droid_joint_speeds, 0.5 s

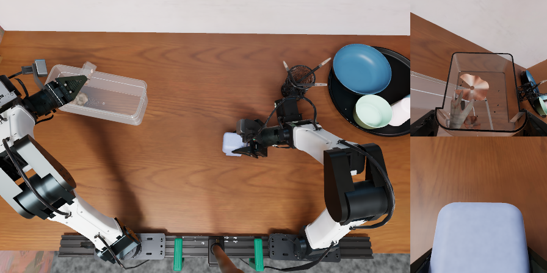R joints 11 106 51 -19 -53 -68, 305 -60 58, 3 82 -57, 100 -5 -2, 57. L joints 38 116 83 -26 75 5, 439 395 192, 71 -67 -23, -29 -57 77, 56. Camera 32 43 895, 33 0 -94, 1 -100 1

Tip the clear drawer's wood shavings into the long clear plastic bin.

[0.00, 0.00, 0.00, 0.00, 0.00, 0.00, 0.83, -0.01, -0.03, 0.02, 0.03, 0.00, -1.56, 0.84]
